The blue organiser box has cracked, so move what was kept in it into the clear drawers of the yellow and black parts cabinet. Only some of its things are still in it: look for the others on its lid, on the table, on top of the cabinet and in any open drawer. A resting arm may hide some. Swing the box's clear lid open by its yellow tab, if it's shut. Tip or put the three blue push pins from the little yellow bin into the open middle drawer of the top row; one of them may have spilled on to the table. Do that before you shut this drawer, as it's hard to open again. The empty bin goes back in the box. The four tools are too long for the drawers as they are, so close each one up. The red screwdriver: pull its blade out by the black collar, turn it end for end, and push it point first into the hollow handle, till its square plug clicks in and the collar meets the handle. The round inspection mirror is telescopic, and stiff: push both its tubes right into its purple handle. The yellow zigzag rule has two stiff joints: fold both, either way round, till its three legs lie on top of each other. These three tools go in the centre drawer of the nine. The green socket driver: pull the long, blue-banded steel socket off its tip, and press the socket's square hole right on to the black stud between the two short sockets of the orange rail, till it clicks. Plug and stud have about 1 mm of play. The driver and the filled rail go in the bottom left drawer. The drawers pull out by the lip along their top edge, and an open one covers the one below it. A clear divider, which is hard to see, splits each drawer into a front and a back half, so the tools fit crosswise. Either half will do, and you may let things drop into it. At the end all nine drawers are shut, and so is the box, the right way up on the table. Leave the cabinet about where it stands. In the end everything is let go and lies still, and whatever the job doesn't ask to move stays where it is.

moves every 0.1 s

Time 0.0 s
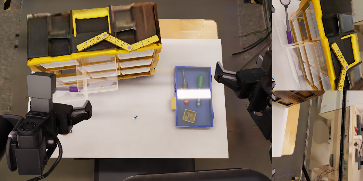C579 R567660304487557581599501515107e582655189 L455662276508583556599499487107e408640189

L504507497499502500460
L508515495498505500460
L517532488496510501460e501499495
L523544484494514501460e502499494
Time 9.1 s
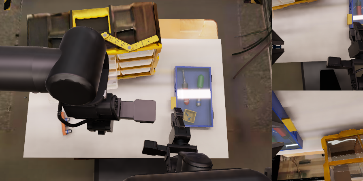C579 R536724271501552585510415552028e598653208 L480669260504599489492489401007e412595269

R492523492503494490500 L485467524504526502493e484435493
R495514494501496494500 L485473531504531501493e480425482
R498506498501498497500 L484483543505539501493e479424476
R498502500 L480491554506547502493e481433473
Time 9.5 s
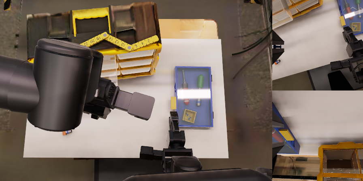C579 R534730269501550586500414550028e594655209 L481663271506600493466496406007e408578267

L475500558507551504493e485449476
L468508561508551506493e490466482
L467518548506539508493e496484492
L471526534504526507493e502497501
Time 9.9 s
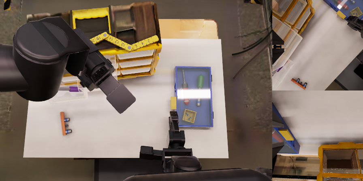C579 R534730269501550587500413550028e593655208 L475667289502600500424501435007e406568263

Re499500494 L486525514501508503493
Re499500493 L498520503
R501502497 L499514499
L500512498
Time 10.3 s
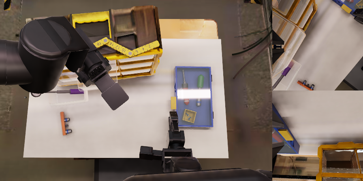C579 R534730269501550587500413550028e593655207 L473672292500600501421501438007e407570264

L499509497
L499507498
hold
hold
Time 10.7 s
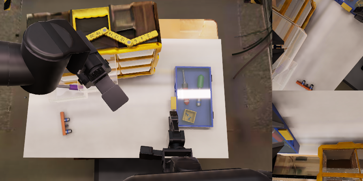C579 R534730269501550587500413550028e593655207 L473675291500600500421500438007e407571265

hold
hold
hold
L500500500500501500515
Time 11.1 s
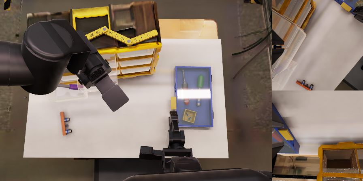C579 R534730269501550587500413550028e593655207 L473675291500600500421500438008e407571265

L500500500500500500515
L500500501500500500513
hold
hold
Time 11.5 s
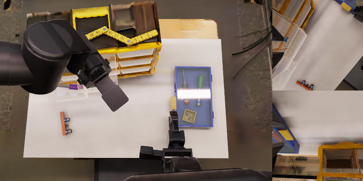C579 R534730269501550587500413550028e593655207 L473675291500600500421500439021e407571265

hold
hold
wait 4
R500504504
R501509508500501500500
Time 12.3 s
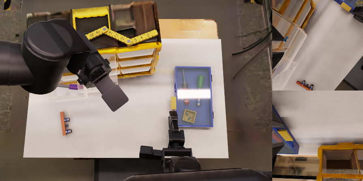C579 R534731270501550587501413550028e593656207 L473675291500600500421500439021e407571265

R502514516
R501517521
R502515523
R502512522
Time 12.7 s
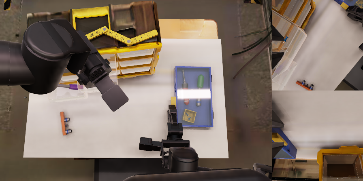C579 R534737277502550587501413550028e591656210 L473675291500600500421500439021e407571265

R503486514501502513500
R503462506503503527500
R513451501506507532500
R518451500507511532500
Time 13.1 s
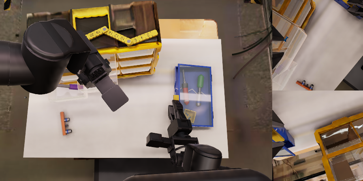C579 R535723280490544589536418545028e604650206 L473675291500600500421500439021e407571265

R525453499505514531500
R530457499504515531500
R537461499503515530500
R541465498501515530500
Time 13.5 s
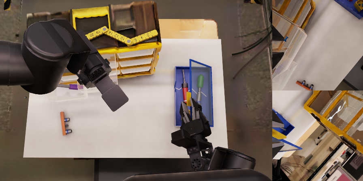C579 R547706280490536593578444530028e617640197 L473675291500600500421500439021e407571265

R545471498499515529500e527468481
R547476498497514528500e525468484
R550483497495513528500
R551487497494512528500
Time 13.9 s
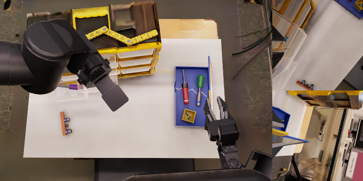C579 R565697279493538592598486514028e628627192 L473675291500600500421500439021e407571265

R551495497493511526500
R550501497492509525500
R542506496493506521500
R534508497495504517500
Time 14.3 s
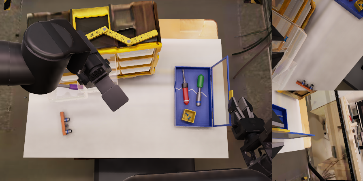C579 R583697279488545589597522501028e635616193 L473675291500600500421500439021e407571265

R525508497496502513500
R520507498497502510500
R513505499498501507500e502495498
R508503499499500504500
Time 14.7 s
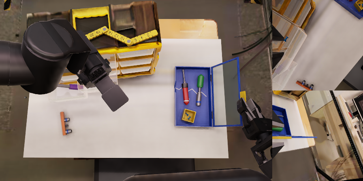C579 R590699279484546587593536499028e636613194 L473675291500600500421500439021e407571265

R504501500
hold
hold
hold
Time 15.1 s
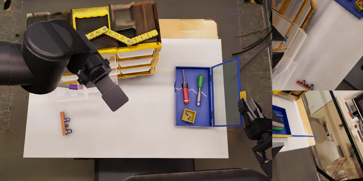C579 R590700279483546587593536498028e636612194 L473675291500600500421500439021e407571265

R501498495499500500532 L500493500
R502495490499500500532 L500486500
R503490479500500499523 L499474495503500496500
R504486471500500498506 L498466491505499492500
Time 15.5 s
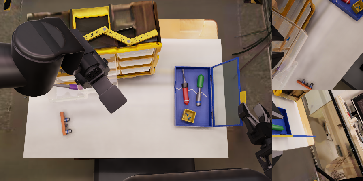C579 R592696274484546588594535498058e638609195 L473668289503600502421504439021e402571258

R500491475498493489500 L494471478511498483500
R495495483498486479500 L492479468516496475500
R493495492499482474500 L491485455515495470500
R492496494499481472500 L493484455516495468500
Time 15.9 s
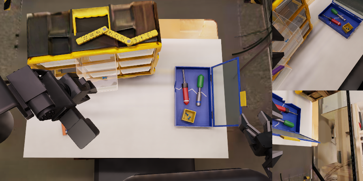C579 R590694267483552584598505517059e642600203 L469660277532592520429538441021e385587220

R492495496500480471500 L495487459520493467500e534615307
R491495496500480472500 L490490458523489466500e567572313
R490498497499480472500 L483504462524484470500e585533336
R488499498499479472500 L480516468523480476500e590508373
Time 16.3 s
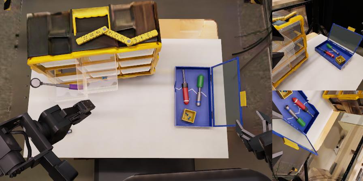C579 R587694265483560578583466544059e644591215 L469657267560561551458579455021e402614167

R486501500499479473500 L487531481520478483500e586506416
R485503500499479473500 L496538495518478487500
R483507501499479473500 L503540506518477489500
R481509502499479474500 L505543512518476491500
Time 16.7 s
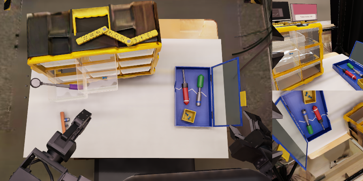C579 R581697263485569571543440567059e643594213 L466672265546533582484595472021e433619146

R480512504499480475500 L506536512516479492500e540522499
R480515504499481475500 L506530510513483493500e521518506
R480518502497482476500e479556477 L507521505508491496500
R483513502498488484500e484540493 L505509503503496498500
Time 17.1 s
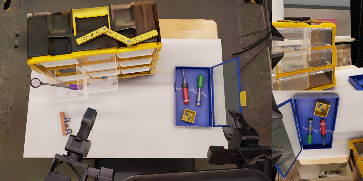C579 R575703264491574567503433575059e638612200 L467682269530516594495599485021e445626147

R483515502498487483500e484537504 L501504504502497499500
R487511502499490488500 L500502503502497499500e497503502
R483516501498486485500 L501501502e494501502
R481521503497480476500 L502499500
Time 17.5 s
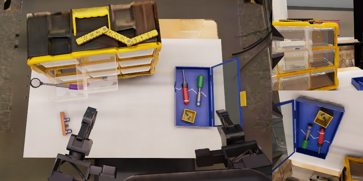C579 R570708265497577563472438574059e632624202 L467683269528514595496599486021e445627147

R476526501496478473500
R476526503497477473500
R478525504497477473500
R480524505497478473500
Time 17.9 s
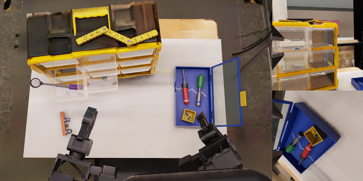C579 R561719264508580560429462560059e623636209 L467683269528514595496599487021e445627147

R479523505497479474500
R480522505497479475500
R482518505498482480500
R486514505499486484500
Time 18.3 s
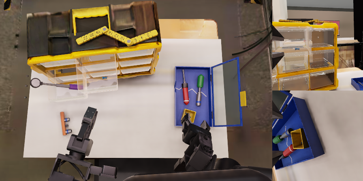C579 R554727265518578561408492538059e616643216 L467683269528514595496599487021e445627147

R490509503499491489500
R493505502499494494500
R497502502500497497500
R499500501 Le495500501
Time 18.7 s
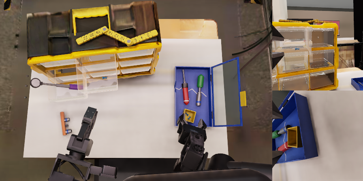C579 R552729266520576561405500531059e613645218 L467683269527514595496599487021e445627147

R498500500 Le495500501
hold
hold
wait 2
R500504505
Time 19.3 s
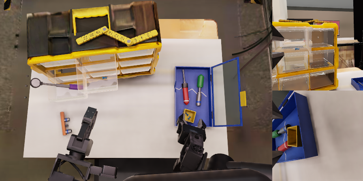C579 R551729266520576561405500531059e612645219 L467683269528514595496599487021e444627147

R501509509500498500500
R502517514
R503524516500498500500
R502523511
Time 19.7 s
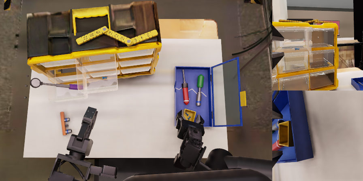C579 R552737271518577562404500528059e610647220 L467683269528514595496599487021e444627147

R502520504
R500514500
R501510499
R501504500
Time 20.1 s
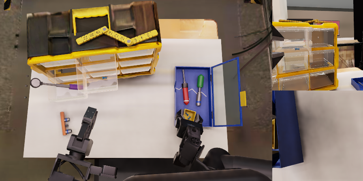C579 R552742271518576562404500527059e607648220 L467683269528514595496599487021e444627147

hold
hold
hold
R499500500500500501479
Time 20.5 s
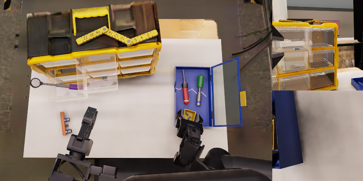C579 R552742272518576562404500528056e607648220 L467683269528514595496599487021e444627147

R499500500500500500479
R500500500500500500485
R500500500500500500492
R500500500500500500493
R501500500500500500493
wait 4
R500493500
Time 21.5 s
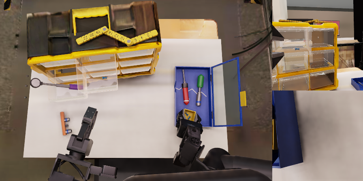C579 R552742271518577562404500528046e608648220 L467683269528514595496599487021e444627147

R500486500
R500471501
R500460501
R489453504497502505490
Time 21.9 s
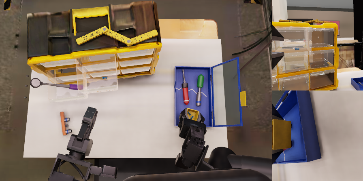C579 R552730271518578560404500529046e613644221 L467683269528514595496599487021e444627147

R478452506494505510490
R467449513493509516490
R462450513491511518490
R460448515491511519490
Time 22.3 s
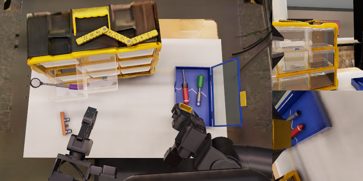C579 R540711273508588547411485542046e615642225 L467683269528514595496599487021e444627147

R458448515490511520490
R459448515490512520490
R458447515491512519490
R458448514491512519490
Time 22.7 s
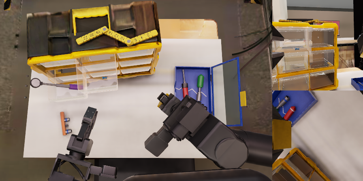C579 R523691277490594531426472561046e608645231 L467683269528514595496599487021e444627147

R458448514490511520490
R459448514490511520490
R460448515490512519490
R459450513490512519490
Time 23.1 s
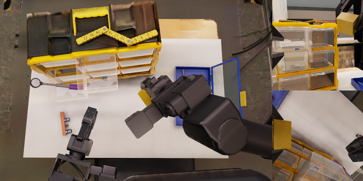C579 R507671281469593519446466577046e595649238 L467683269528514595496599487021e444627147

R458451513490512519490
R455462513487513515490e454498532
R451472514485514513490e451491537
R446487515483514508490
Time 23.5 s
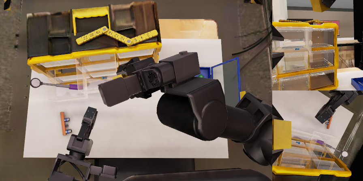C579 R489658286453588508470475592046e576648249 L467683269528514595496599487021e444627147

R442499514480514504490
R446506512480512505490e452483524
R453506511483510508490
R474504508490506515490
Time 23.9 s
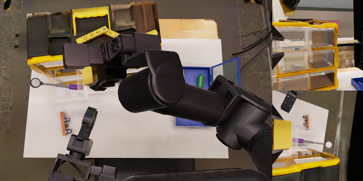C579 R468660290444582493485498599046e561644255 L467683269528514595496599487021e444627147

R490500505496502522490
R497505498494501526490e519530455
R500506499494501526490e523523460
R502504502496501525490
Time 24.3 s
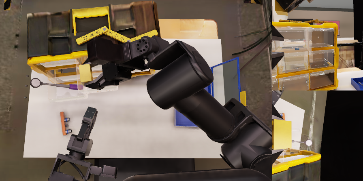C579 R465659290418556489485499599046e566653241 L467683269528514595496599487021e444627147

R501505501496501525490
R500506500496502525490
R500505500495502525490e514506479
R499504499495501525490e514502490
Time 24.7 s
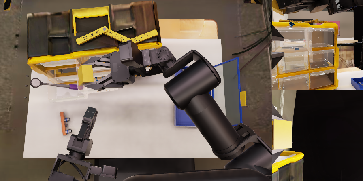C579 R465659290403520487487499599046e569657229 L467683269528514595496599487021e444627147

R502507502497500522490
R499505500497500518490
R498504500497500515490e498500502
R498501500498500511490e505498508
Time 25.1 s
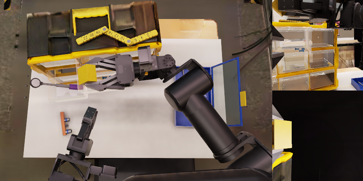C579 R465660290401494487487500599046e569658227 L467683269528514595496599487021e444627147

R499505500499500505490
hold
Re503499504
R499499499e503499504
